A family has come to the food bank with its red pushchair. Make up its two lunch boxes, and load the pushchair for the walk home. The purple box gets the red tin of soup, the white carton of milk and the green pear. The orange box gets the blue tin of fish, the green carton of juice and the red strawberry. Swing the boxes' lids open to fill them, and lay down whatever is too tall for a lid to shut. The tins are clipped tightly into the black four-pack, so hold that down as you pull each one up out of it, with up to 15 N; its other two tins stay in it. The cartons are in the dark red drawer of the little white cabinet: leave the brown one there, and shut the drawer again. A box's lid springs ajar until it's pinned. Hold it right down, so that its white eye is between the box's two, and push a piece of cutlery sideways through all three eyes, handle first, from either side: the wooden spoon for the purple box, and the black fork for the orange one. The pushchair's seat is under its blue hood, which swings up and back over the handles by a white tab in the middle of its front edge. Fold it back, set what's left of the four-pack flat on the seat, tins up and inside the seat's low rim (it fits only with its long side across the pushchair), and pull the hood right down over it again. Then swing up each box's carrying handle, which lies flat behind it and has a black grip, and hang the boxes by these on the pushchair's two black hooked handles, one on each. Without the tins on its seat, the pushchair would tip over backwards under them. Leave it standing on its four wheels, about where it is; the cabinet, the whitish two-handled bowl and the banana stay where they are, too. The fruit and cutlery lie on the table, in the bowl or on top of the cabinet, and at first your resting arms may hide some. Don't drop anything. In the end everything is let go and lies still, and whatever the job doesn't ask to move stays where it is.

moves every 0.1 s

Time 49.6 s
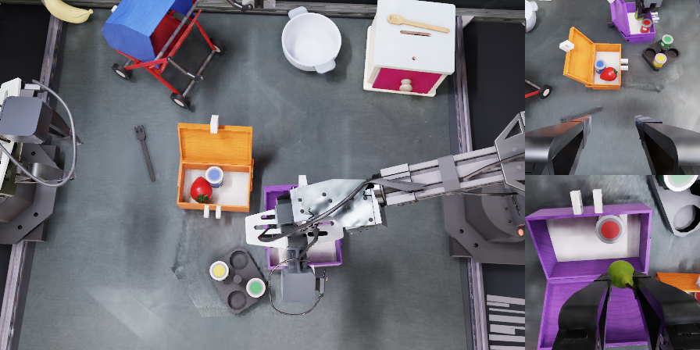C574 R512716286498600498400498495017 L434671307562579499503499600042

R501543498500499497500
R506535498500499496500
R508531500500499496500
R508524500500500496500
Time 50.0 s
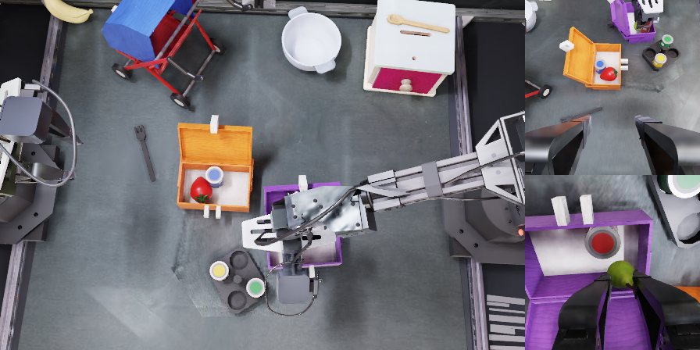C574 R511723285497600497400497494017 L434671307562579499503499600042

R509519500501500495500
R509517500501500495500
R508515500501500496500
R509514500501500496519
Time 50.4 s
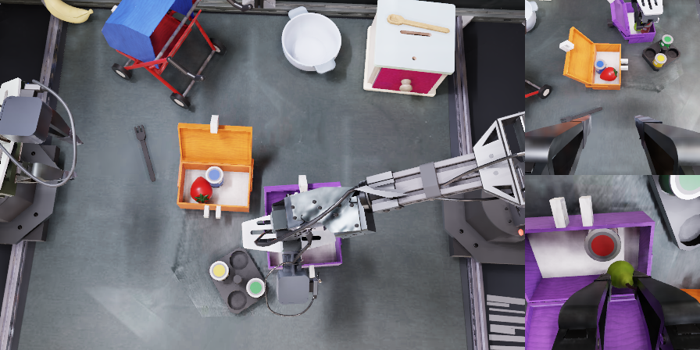C574 R511724285498600498400498494020 L434671307562579499503499600042

R509515501501500495519
R507511500500500496512
R504506500
R503503500
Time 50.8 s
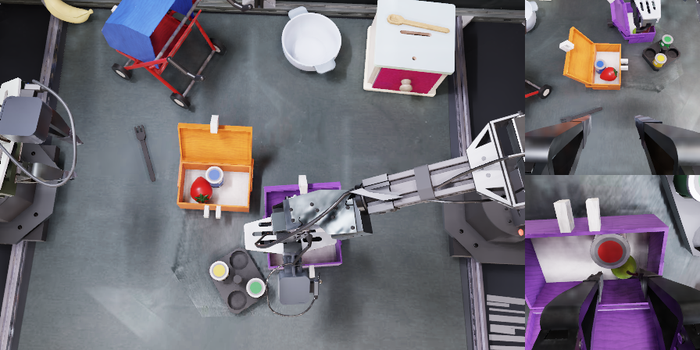C574 R512727285501600498400501494035 L434671307562579499503499600042

R502502500
hold
hold
hold
R501477501
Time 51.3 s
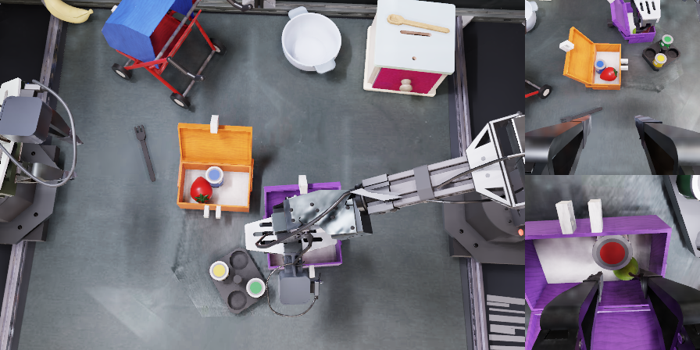C574 R513727285502600498400502494035 L434671307562579499503499600042

R502455501
R514440509502500502500
R526436517504501504500
R543449527507503504500
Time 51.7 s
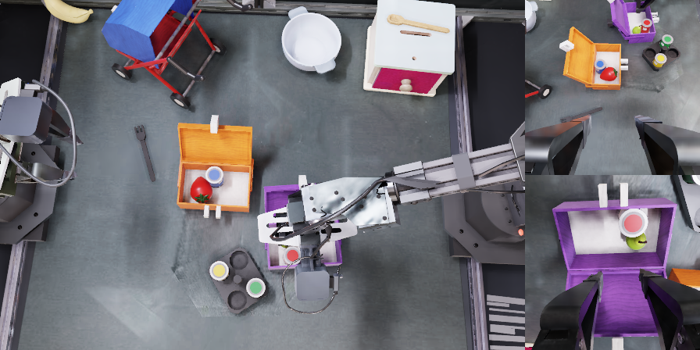C574 R521710288503600501400503494035 L434671307562579499503499600042

R554464534509504502500
R559473538511505502508
R560476539513505501508
R558482544514505501505
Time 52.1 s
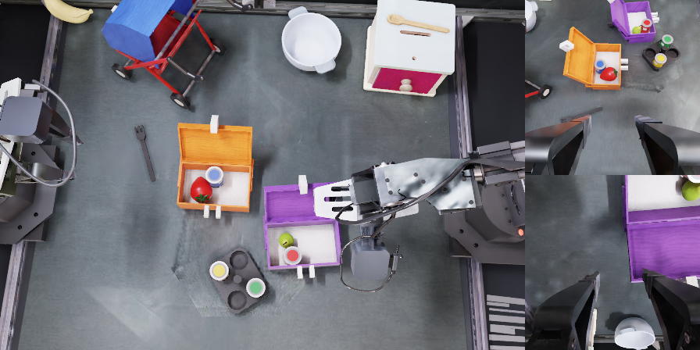C574 R542700300503599514400503499042 L434671307562579499503499600042

R556486549515505501500
R547497558515506501500
R538504563515506500500
R530512569514506500500
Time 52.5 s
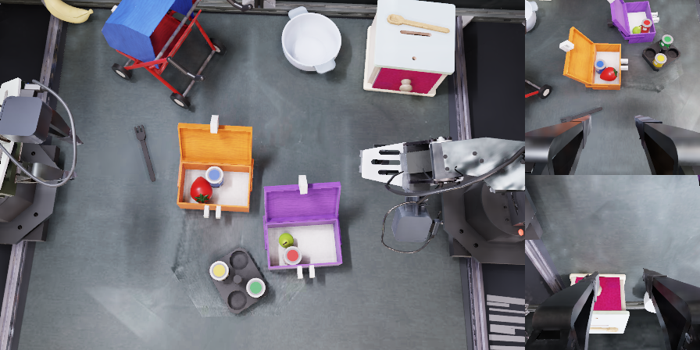C574 R559699319504595531400502505043 L434671307562579499503499600042

R525516570514505500500
R523518570513505500500
R521518568512504500500
R518518559509502499500
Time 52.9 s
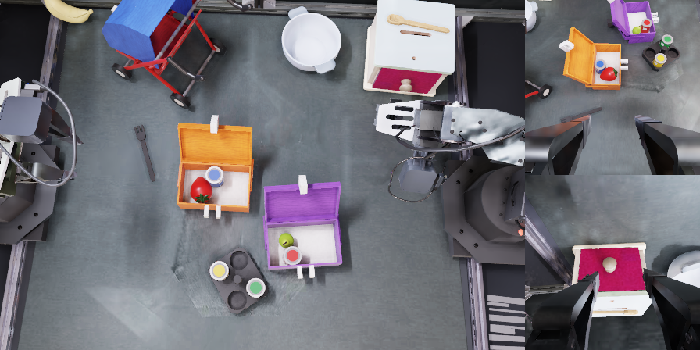C574 R567705342505590544401500511043 L434671307562579499503499600042

R515519550506501499500
R510519534503501499500
R506519523
R502514511
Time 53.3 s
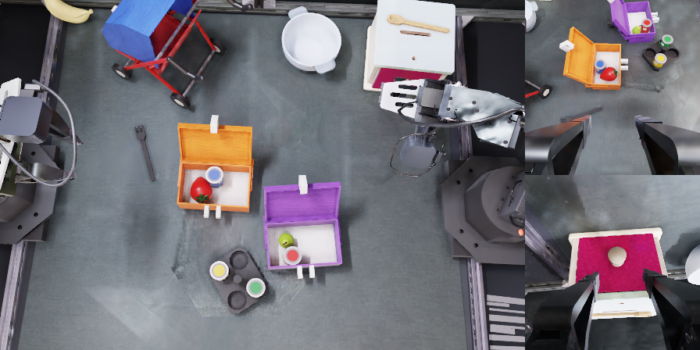C574 R571711353505588547401499513043 L434671307562579499503499600042

R501508506
R502504503
R502503502
R503503502
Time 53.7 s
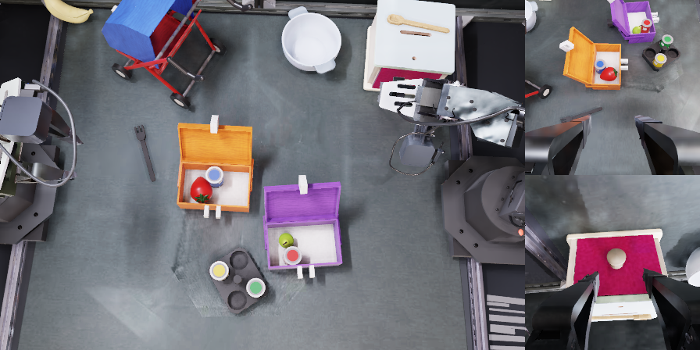C574 R571712354505588547401499512043 L434671307562579499503499600042

R503503502
R502502502
hold
hold
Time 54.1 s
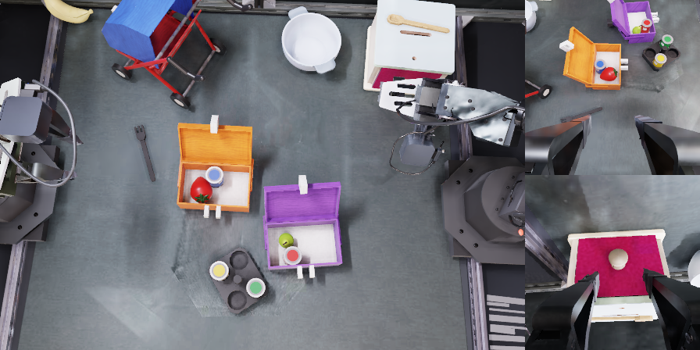C574 R571712354506588547401501513043 L434671307562579499503499600042

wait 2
R501510505
R501520511
R500521512
R500517510
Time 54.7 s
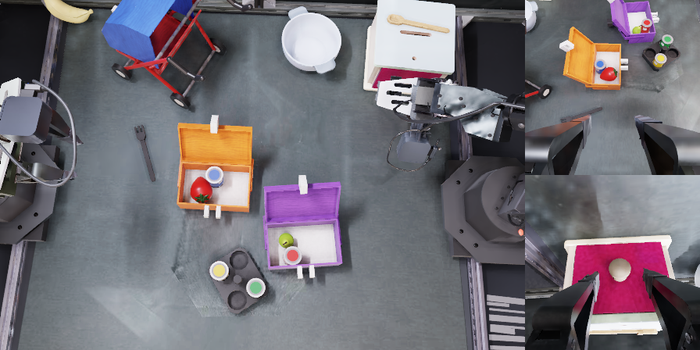C574 R572718358507588547401501513043 L434671307562579499503499600042

R499512507
R500510506
R500506503
R501503501
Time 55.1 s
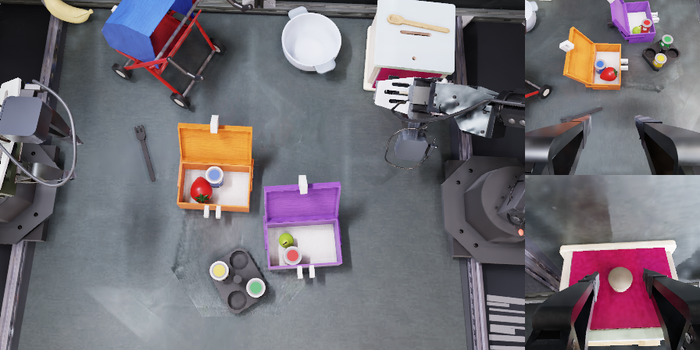C574 R572721359507588547401501512043 L434671307562579499503499600042

hold
hold
R500500500500500500460
R500500500500500500460
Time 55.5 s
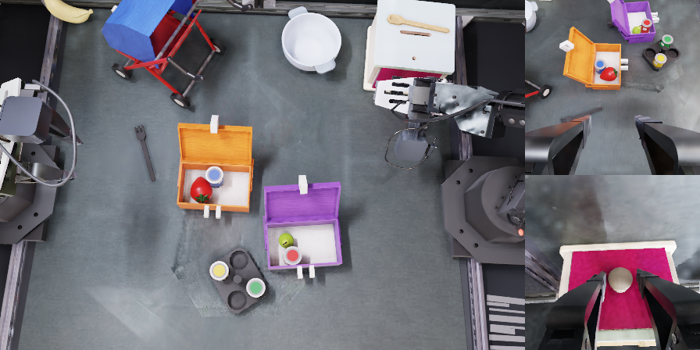C574 R572722360507588547401501512026 L434671307562579499503499600042

R500500500500500500471
R499500499500500500477
R499500499500500500477
R500500499500500500477
R498500490
R498500481
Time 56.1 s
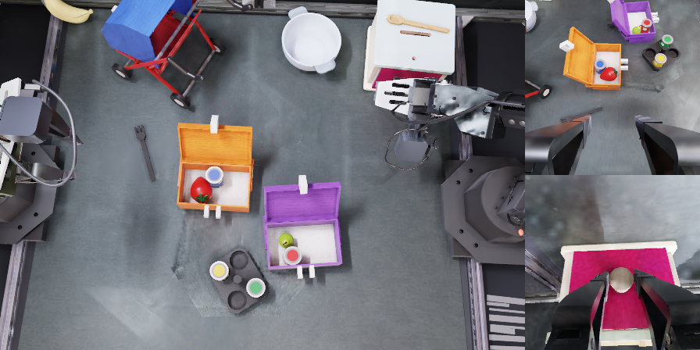C574 R572722358507588547401501513023 L434671307562579499503499600042

R497500471
R497500466
R496500464
R497500464
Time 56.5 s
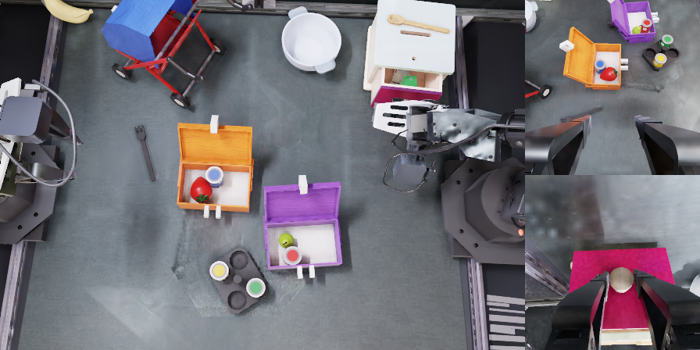C574 R570722347507588548401501513023 L434671307562579499503499600042

R497500467
R497499470
R498500477
R499500482
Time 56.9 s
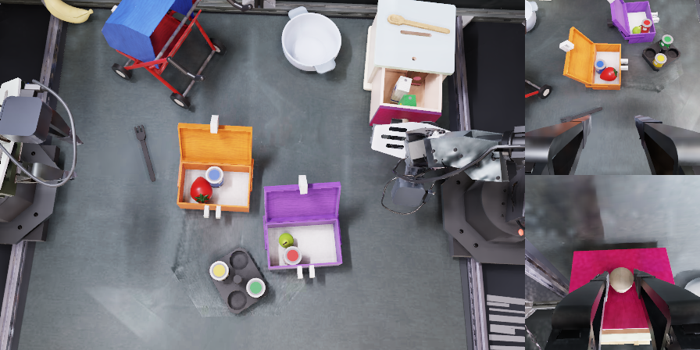C574 R569722338508588548401501513023 L434671307562579499503499600042

R499499486
R499500488
R499500492
R499500495
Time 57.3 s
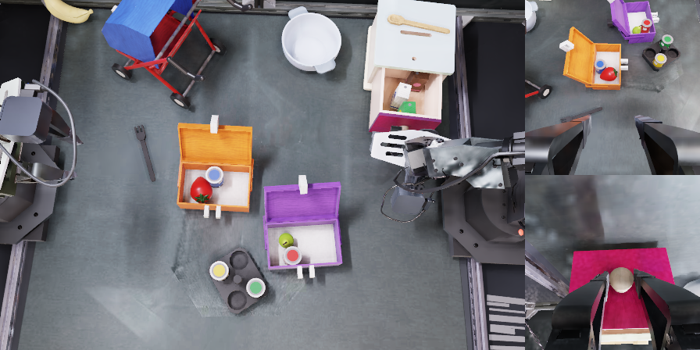C574 R569722335508588548401501513023 L434671307562579499503499600042

R500500497500499500521
R500500497500499500521
R500499497500499500517
R499499499
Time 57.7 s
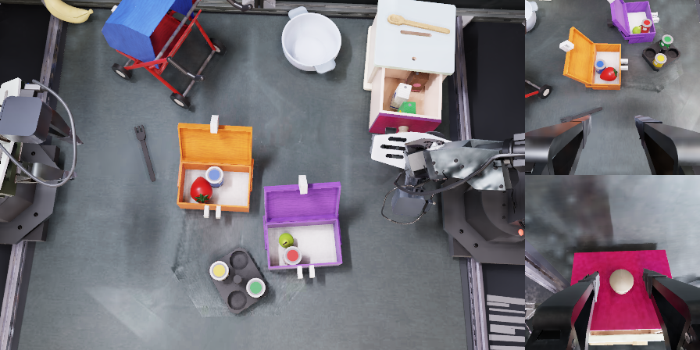C574 R569722334507588547401501513043 L434671307562579499503499600042

hold
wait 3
R499482493
R499465486499500500500
R498449488494501501500
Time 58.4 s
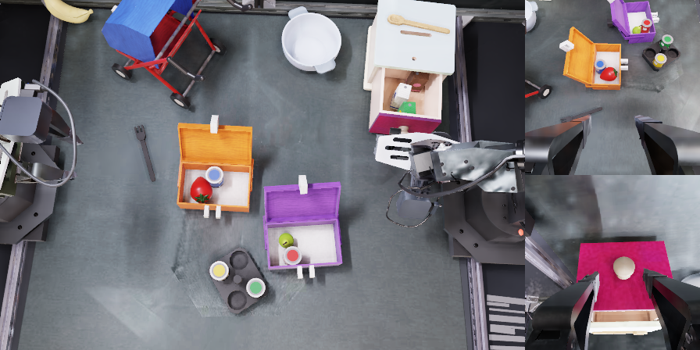C574 R569715332508588547401502512043 L434671307562579499503499600042

R496440493490501502500
R497451514487503502500
R498466532487504503500
R499488546487505503495
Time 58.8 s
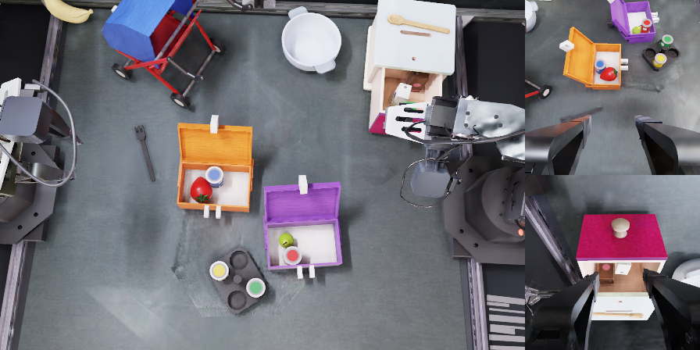C574 R570701337507594533401503511042 L434671307562579499503499600042

R497503551488504503495
R496512543492503503500
R496516535495503502500
R494516521497501502500
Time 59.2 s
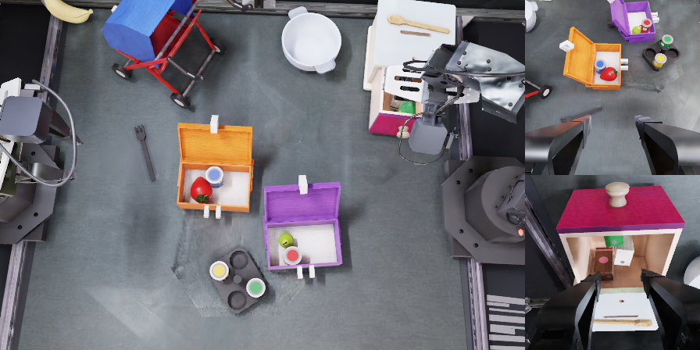C574 R570705350506597524401502514039 L434671307562579499503499600042

R495515513
R497508508
R499505503
R500502501
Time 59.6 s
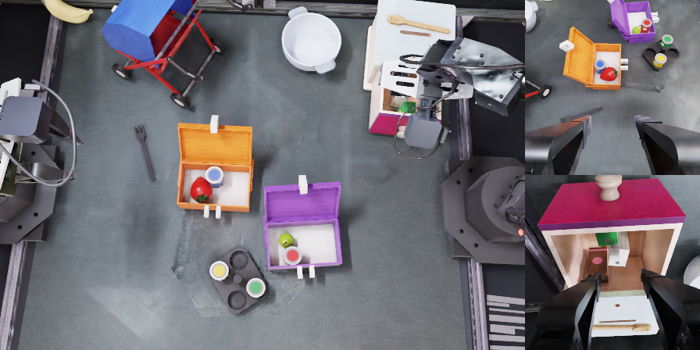C574 R569708353504597524401501514039 L434671307562579499503499600042

R501502501
R501502501
hold
hold
hold
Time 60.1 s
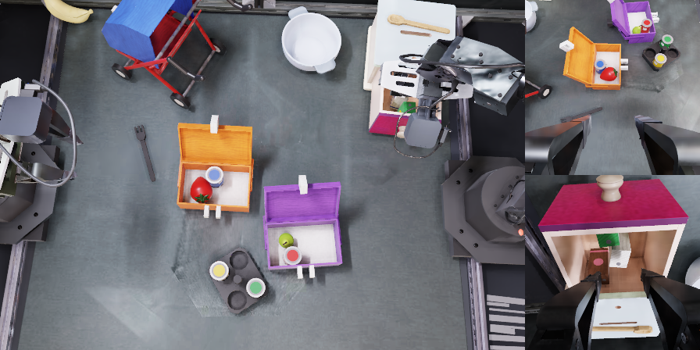C574 R570708353504597523401501514039 L434671307562579499503499600042

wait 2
R500513504500503500500
R500525506501505500500
R501528506500505500500
R502525505
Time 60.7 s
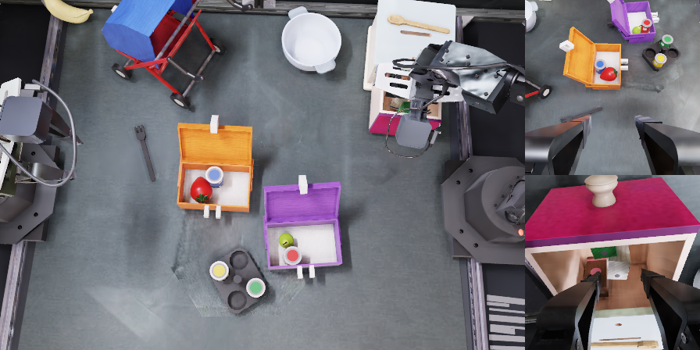C574 R569715355505597523402501518039 L434671307562579499503499600042

R503519504
R503515503
R503509500
R501505499
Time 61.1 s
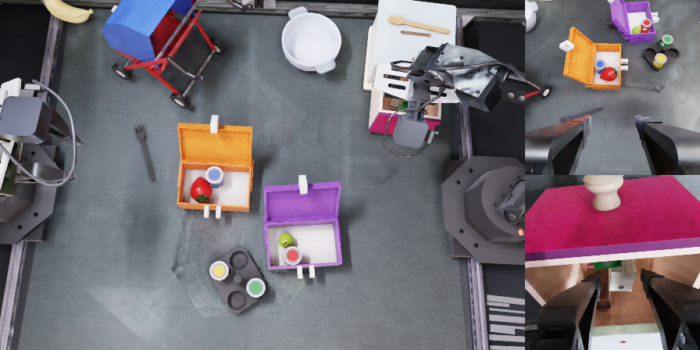C574 R570719357505597523402501519038 L434671307562579499503499600042

R500502498
R501502498
R500502497500500500462
R500502498500500500462
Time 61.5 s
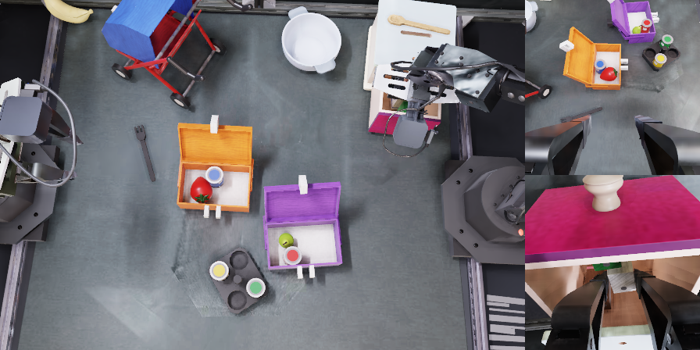C574 R570720357505597523402501519024 L434671307562579499503499600042

R500501498500500499476
R500501498500499499477
R500501499500499500477
hold
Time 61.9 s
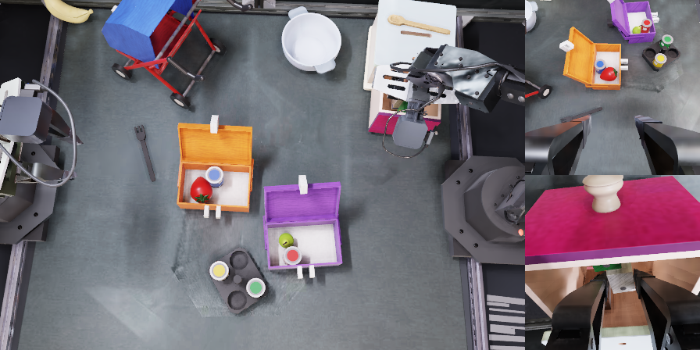C574 R570720356505597523402501519023 L434671307562579499503499600042

R503493500
R506486500
R506476501
R503468503
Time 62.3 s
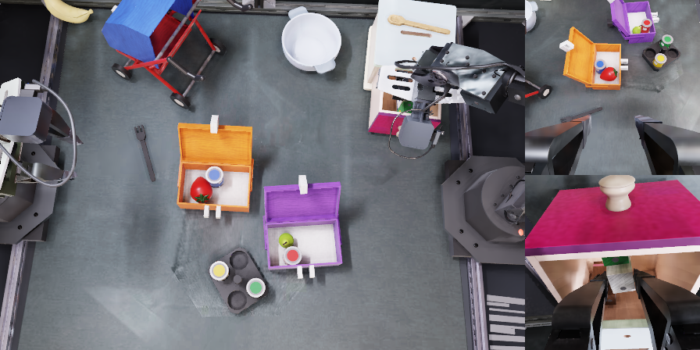C574 R572716355507597522402503518023 L434671307562579499503499600042

R499467505
R498470506
R498479506
R498487505
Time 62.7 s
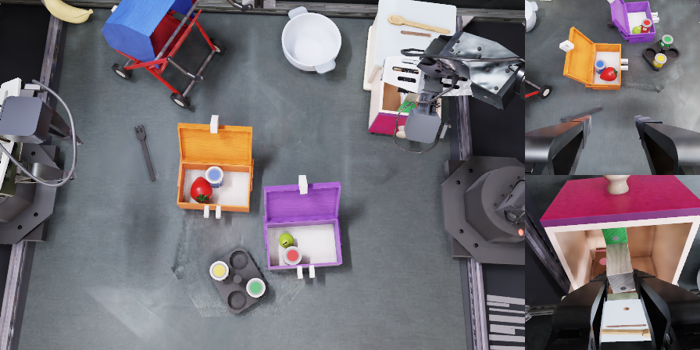C574 R572710355507597521402503518023 L434671307562579499503499600042

R498491505
R498492506
R498492506
R499494504
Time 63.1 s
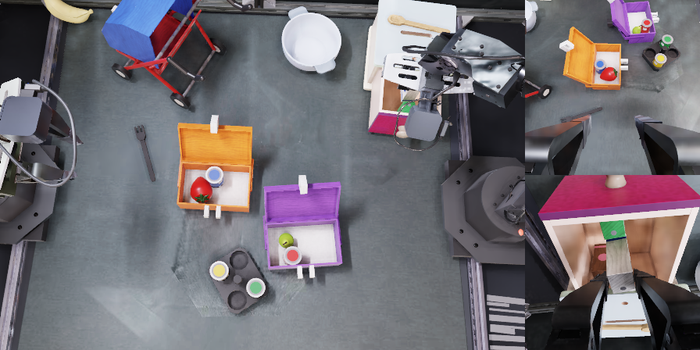C574 R572708356506597522402501518023 L434671307562579499503499600042

R499496502
R499498501
hold
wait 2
R497478494499504502490
